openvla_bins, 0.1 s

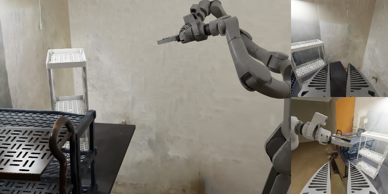R 219 -333 1897, -43 64 -64, -89 -16 43, 54. L 89 -287 1777, -84 14 52, 46 -31 83, 54. Base. Camera 969, 0 -94 -34

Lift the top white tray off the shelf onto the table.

128 128 128 128 128 128 113 128 128 128 128 128 128 113 132 127 129
